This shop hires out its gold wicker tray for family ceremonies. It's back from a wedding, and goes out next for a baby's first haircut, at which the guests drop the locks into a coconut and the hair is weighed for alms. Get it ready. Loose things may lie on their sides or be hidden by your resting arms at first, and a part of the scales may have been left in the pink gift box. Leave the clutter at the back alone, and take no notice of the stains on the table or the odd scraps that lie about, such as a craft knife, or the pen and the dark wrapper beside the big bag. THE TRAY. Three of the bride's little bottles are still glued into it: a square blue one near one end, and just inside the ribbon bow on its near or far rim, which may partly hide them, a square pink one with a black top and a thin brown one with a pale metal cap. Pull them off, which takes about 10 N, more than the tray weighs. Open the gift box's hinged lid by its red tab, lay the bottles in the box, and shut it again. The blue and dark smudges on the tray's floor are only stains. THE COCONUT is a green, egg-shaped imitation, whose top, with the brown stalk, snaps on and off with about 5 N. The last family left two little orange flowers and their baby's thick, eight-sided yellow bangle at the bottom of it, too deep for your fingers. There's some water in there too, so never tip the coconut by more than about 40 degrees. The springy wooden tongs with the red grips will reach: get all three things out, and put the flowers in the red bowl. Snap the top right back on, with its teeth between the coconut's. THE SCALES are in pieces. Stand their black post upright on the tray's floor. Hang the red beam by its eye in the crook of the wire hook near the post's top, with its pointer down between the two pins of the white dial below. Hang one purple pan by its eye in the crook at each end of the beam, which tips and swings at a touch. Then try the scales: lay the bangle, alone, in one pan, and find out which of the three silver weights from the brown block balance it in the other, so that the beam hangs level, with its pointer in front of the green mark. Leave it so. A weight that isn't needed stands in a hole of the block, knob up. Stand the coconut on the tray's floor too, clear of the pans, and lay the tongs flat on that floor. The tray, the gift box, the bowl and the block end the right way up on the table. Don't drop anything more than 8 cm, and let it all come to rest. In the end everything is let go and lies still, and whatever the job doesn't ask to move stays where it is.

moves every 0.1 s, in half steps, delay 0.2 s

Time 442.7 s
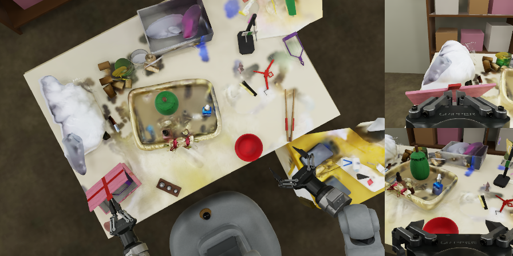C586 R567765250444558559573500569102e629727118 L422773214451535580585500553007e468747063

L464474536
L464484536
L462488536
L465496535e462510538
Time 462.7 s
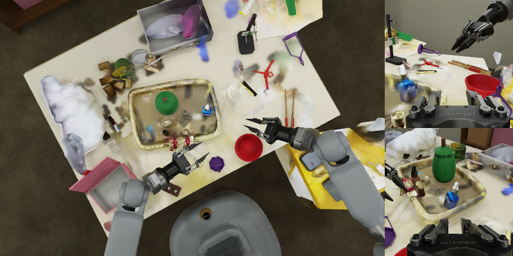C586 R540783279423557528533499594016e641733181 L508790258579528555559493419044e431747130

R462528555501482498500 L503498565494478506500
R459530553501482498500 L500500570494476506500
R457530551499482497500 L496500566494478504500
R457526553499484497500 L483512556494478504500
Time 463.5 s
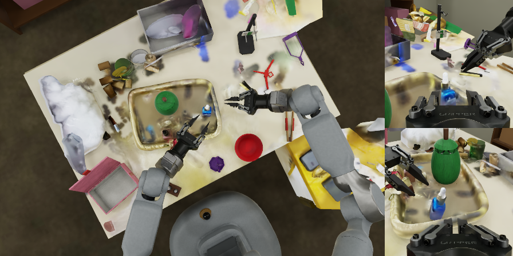C586 R523794299420560506506498600009e619736213 L505792284553539575583492445044e442751139

R480514523499498497500 L494504500
R476512519 L496502499e486492504
R481508519 L496502499e484490505
R485508514498498499500 L496502499
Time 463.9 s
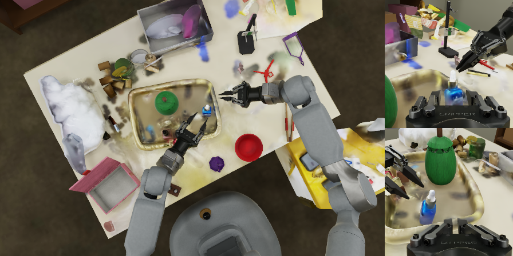C586 R518797304421561504504499600009e610736219 L504793286550540577585491449044e444752139

R488508511
R490504511
R493506508
R492506506
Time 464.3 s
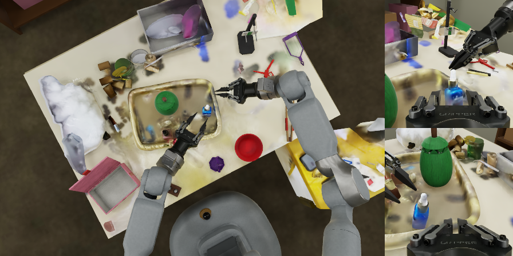C586 R515798307421561503503500600009e605736223 L503794286550540577586491449044e442750140

R492506506499498497500 Le485492506
R492504506 Le485490506
R494500504
hold
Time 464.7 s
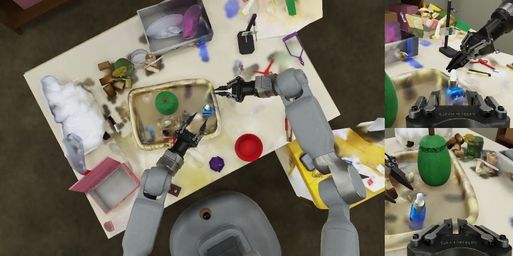C586 R514799309421561502502500600009e603735225 L503794286550540577586491449044e441750140

hold
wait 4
R500506500
R500510500
R500510500
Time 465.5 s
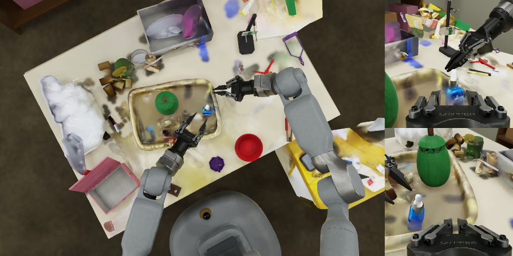C586 R514799309421562502502500600009e602735225 L503794285550540577586491449044e440749140

R499510502
R499510502
R500510500
R500508500
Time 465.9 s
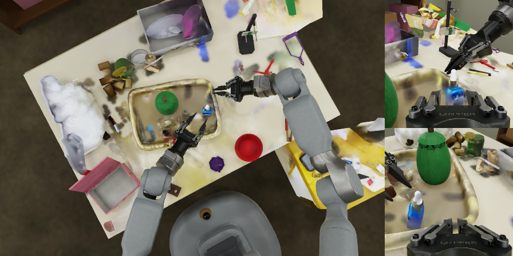C586 R513802309421562501502500600009e601735225 L503794285550540577586491449044e440749140

R499508502
R499508502
R501506503
R502506501
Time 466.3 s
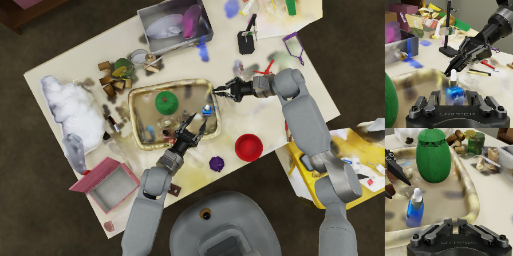C586 R513803309421562501502500600009e600736225 L503794285550540577586491449044e440749140

R500506500
R500508500
R500510500
R502510501
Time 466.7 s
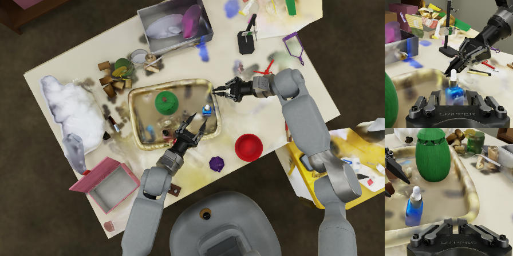C586 R513804309421561501502500600009e600736225 L503794285550540577586491449044e440749140

R500500500
R500500500500500500500
hold
hold
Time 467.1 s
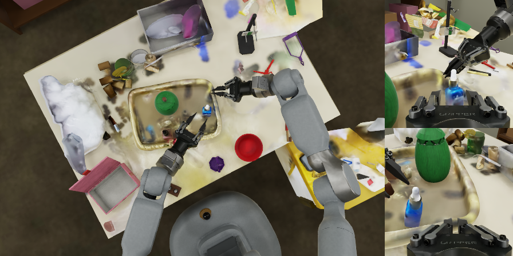C586 R513804309421561501502500600009e599736226 L503794285550540577586491449044e440749140

hold
hold
R504508499 L509508516
R506514500 L516512527
R506514500 L514512520
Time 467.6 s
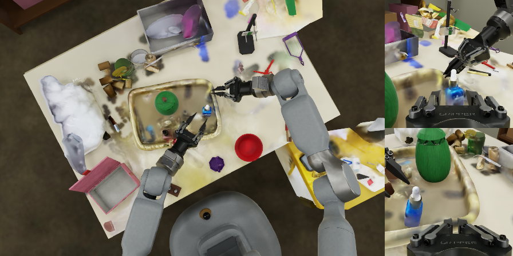C586 R513804309421561501501499600009e599736226 L503794286550540577586491449044e441749141

R511518499 L510514514
R513522498 L509514516
R515526499 L514510515e500490523
R515526499 L507510511e494488519
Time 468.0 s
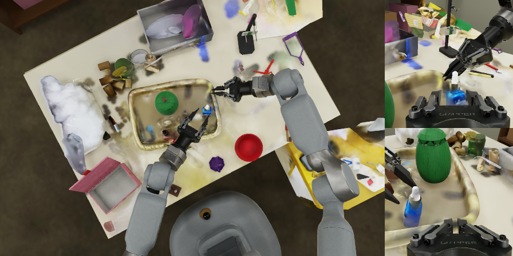C586 R512804309420560501501499600008e598736226 L506796290550540577586491449044e443749145

R516526497498502495500 L502510507
R518524498498502495500 L504510508
R518524498498502495500 L509506510
R518524498498504495500 L509506510
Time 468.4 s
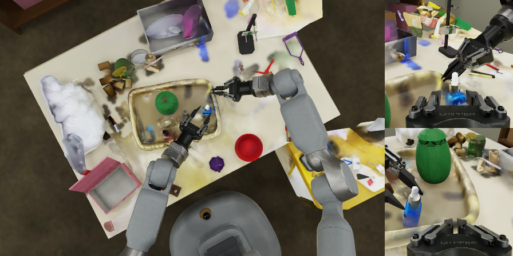C586 R512804309419559501500498600007e598736226 L507797292550540577586491449044e444747148

R518524498498504495500 L505508510
R518524498498502495500 L504506506500502500460e494490513
R518524498498502495500 L504502501500502500460e491492508
R518526498498502495500 L496504499499500502467
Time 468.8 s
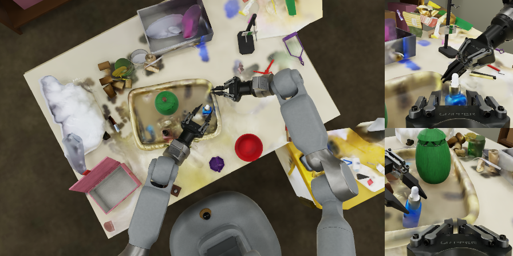C586 R512804309419559501500498600007e598736226 L509798294551539577585490449033e445747151

R518526496498502493500 L496504499499500502480
R518524496498504493500 L496504499499500502480
R518524496498502495500 L496504499500500500480
R518524496498502495500 L496504499
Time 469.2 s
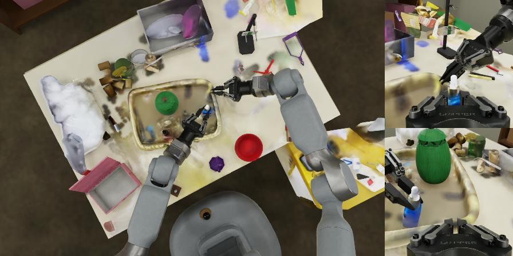C586 R512804309419559501500498600007e597736226 L509797294551539577585491448020e444746151

R518526496496502494500 L496504499
R518524496498502495500 L496504499
R518524496498502495500 L496504499
R518524496498502495500 L496504499
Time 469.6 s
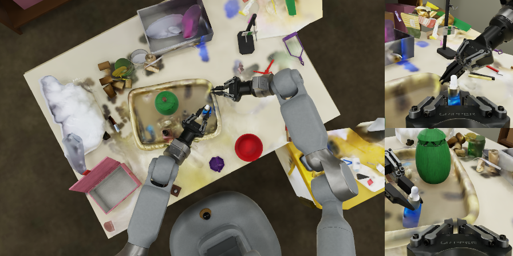C586 R512804309419559501500499600007e597736226 L509797294551539577585491448020e444746151

R518524496498502495500 L496504499
R518524496498502495500 L498504499
R518526496498502495500 L498504499
R518526496498502495500 L497498501
R518524496496504492500 L499490502
R518524496496504492500 L501484504
R518524496 L502476507
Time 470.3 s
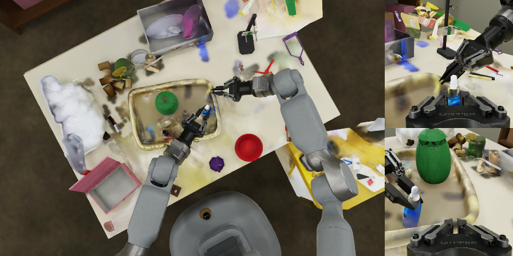C586 R512804309419559501501499600007e597736226 L509797294551540576585491448020e444746151

R518526498 L502450507
R518526498 L502424507e472482503
R522526499 L505430510e477484507
R522526499498502495500 L511466506
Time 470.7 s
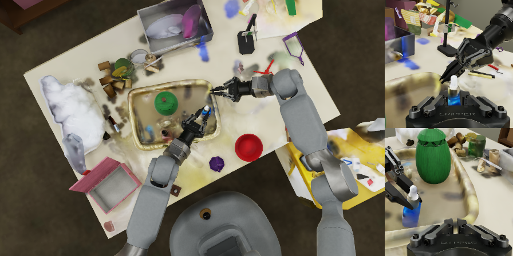C586 R511804309419559501500499600007e598736226 L508792294550541576586490449020e442745151

R522524499 L512502496
R521526501498504493500 L506498500
R521526501498504493500 L504496501
R522526499498502493500 L504496499
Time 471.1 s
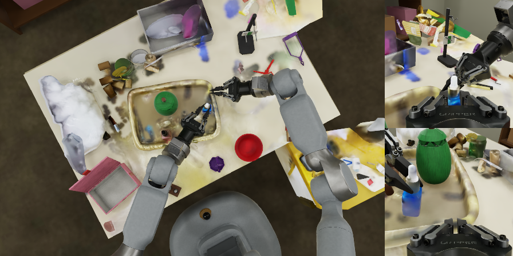C586 R511804309419559501500499600007e597736226 L509788295550540577585491448020e440744152

R522524499498502495500 L506496500
R522526499498502495500 L506496502
R522526499498504493500 L506496502
R522526499498504493500 L506496500
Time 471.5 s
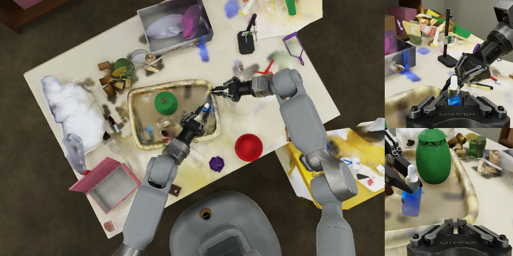C586 R511804309419559501500499600007e597736226 L509788295550540577585491449020e440744152

R522524499498502493500 L506496500
R522524499498502495500 L506496500
R522526499498502495500 L506496500
R522526499498504493500 L506496500
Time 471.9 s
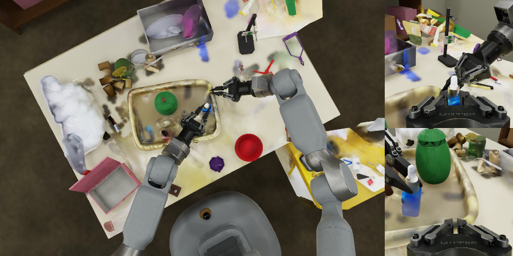C586 R511804309419559501500499600007e597736226 L509788295550540577585491449020e440744152

R522526499498504493500 L506496502
R522524497498502495500 L504496501
R522524497498502495500 L504498501
R522526499498504493500
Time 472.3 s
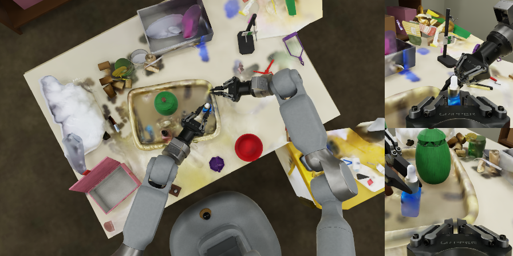C586 R511804309419559501500498600007e597736226 L509788295551540577585491448020e440744152

R522526499498504493500
R522524497498502495500
R522524497498502495500
R524526498498502495500
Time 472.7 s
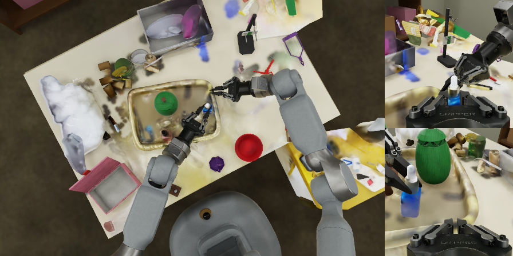C586 R511804309419559501500498600007e597736226 L509788295551540577585491448020e440744152

R524524498496504492500
R522524499496504492500
R522524497498502495500
R524526498
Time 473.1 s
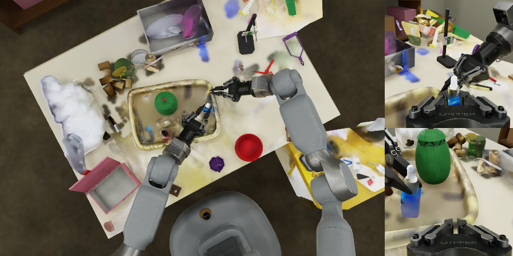C586 R511804309419559501501499600007e597736226 L509788295551539577585491448020e440744152

R522526497498502495500
R522524497498502493500
R522524497498504493500
R520514498498504493500 L473490487494492500490
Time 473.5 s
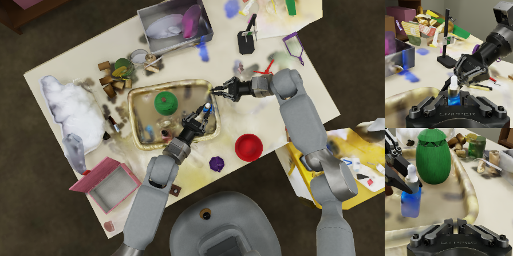C586 R511804309419558501500498600007e597736226 L509788295551539577585491448020e440744151

R515502499498502495500 L448482472487484500490
R511492499 L439470469487482500490
R508494501 L471474480494490500490
R495482490499496496500 L471472480496490499490
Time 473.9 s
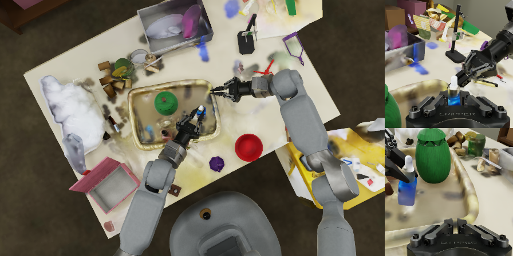C586 R512804309420560501501500600008e599736226 L500786291543546578590487458020e437744147

R484470480499492496500 L451478471490484499490e467490474
R474460476501488496500 L435472467487482500490e458484473
R484474484503492497500 L465474480493490502490
R478496478504492495500 L469474479492490499490
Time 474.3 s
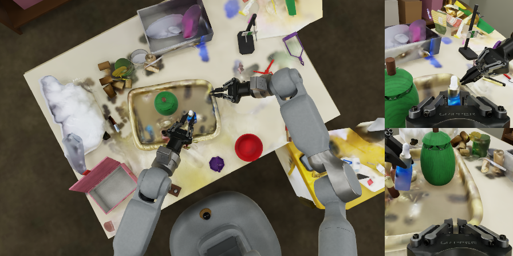C586 R510800305422563497497501600008e600736226 L490782286535552578594484469020e432744142

R471516461501488492500 L452478467486486497490e469484481
R458520450501484492500 L437468468487484500490e458476479
R471510467502488494500 L460476480493490502490
R472508471502488494500e492492510 L467478478492490499490
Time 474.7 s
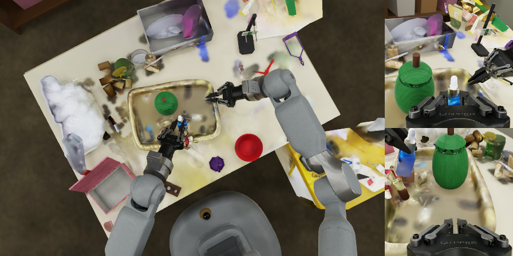C586 R505801299426567492489500599008e599735226 L481778280527559576596481480020e426740139

R467516466501486492500e487492513 L450480466485486499490e440446496
R458522456501484490500 L435470467487486502490e434432496
R470514471503490492500 L465476480493492502490
R469510474503490492500 L465482478491492501490
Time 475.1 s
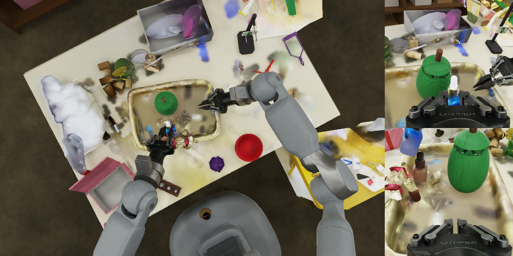C586 R498805292431571486480500598008e596735227 L472774274521565573597479491020e418733137

R464512471503486491500 L455482464485488499490e458448494
R448514459501482490500 L434472465485484501490e449434493
R467510474501490492500 L461480478491492501490
R487502494 L464484475489494501490
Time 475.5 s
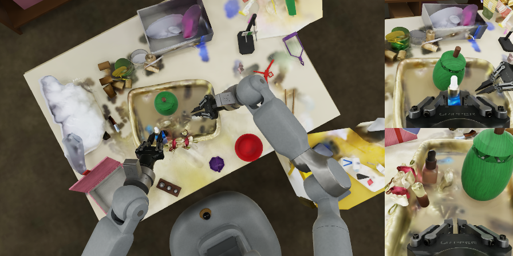C586 R491808285438576481470500595008e591735229 L462770268515572567597478502020e410723136

L452488460484490499490
Re508490509 L435476461485486501490
Re508488509 L462486474489492502490e472444497
R504500501 L465490473489494502490e474444495
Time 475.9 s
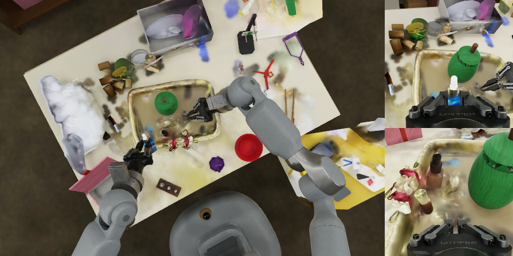C586 R489808284439576480469500595008e589735230 L455768262512578562597477510020e405716135

L451494458483492501490
L435492455480490502490
L461494472489494501490e479440493
L460500469489496502490
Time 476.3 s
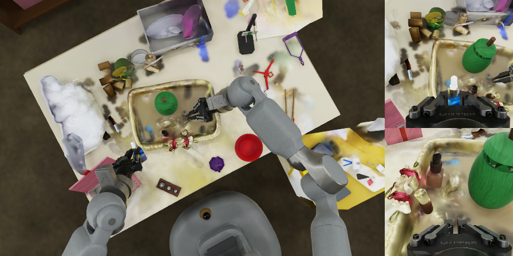C586 R489808284439577480469500595008e590734230 L445766253509585551596479519020e399703133

L453508452481496500490
L441506450480494502490
L456504468489494502490
Re506490508 L465512465489498502490
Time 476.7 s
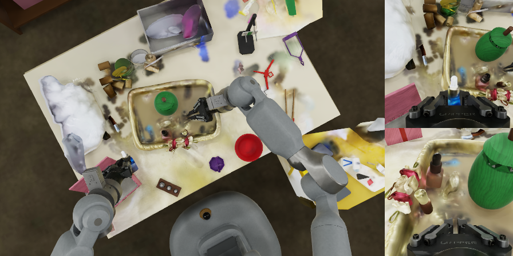C586 R489808284439577480469500595008e590733231 L436766245507591541595482524020e395690131

Re506490508 L462522451484500503490e494418498
R503500503 L446524448482498504490
L463516466489498502490
L469522466490500505490
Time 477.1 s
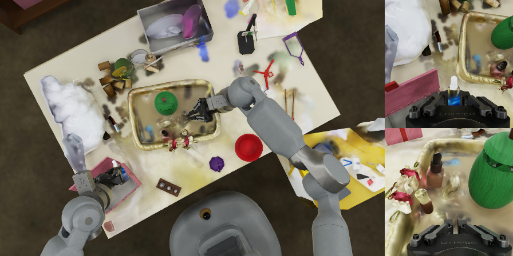C586 R489808284439577480469500595008e591732231 L431769237506594533595485526020e394677130

L469532454486502504490e507438511
L466540446484504503490e511430517
L469524466490502505490
L473530468492502506490
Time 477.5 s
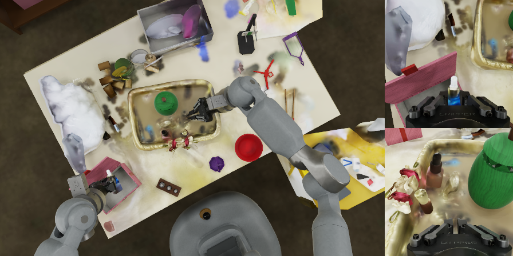C586 R489808284439577480469500595008e590732231 L425775229504597524596489526020e395666131

L476540460490504505490
L471550448485504506490e509474518
L479530468492504504490e510470520
L479532476494504504490
